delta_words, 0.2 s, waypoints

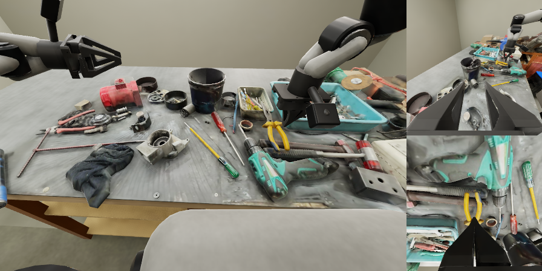R 212 262 305, 0 100 0, -100 0 1, 0. L -216 140 406, 91 17 37, 38 0 -93, 39. Base. Camera 365, 0 71 70, 100 0 0

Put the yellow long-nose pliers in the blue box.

R right 2 down 3 away 4 tipaway 1 tipright 1 open 34 L right 0 tipaway 0 open 1 B500500500
